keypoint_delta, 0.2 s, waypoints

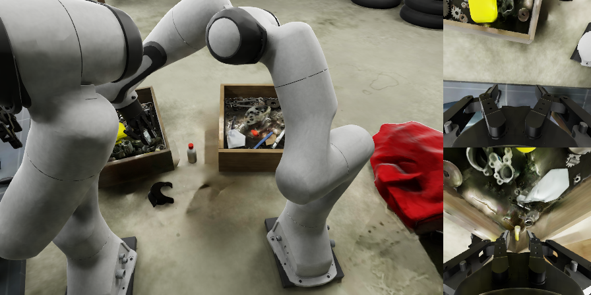R -269 663 715, 33 94 -12, 41 -2 91, 32. L -595 521 568, -1 100 0, 47 1 -88, 70. Camera 794, 0 71 71, 100 0 0

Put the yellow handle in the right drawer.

R502500499498499496502499504 L500500500498500504502500496
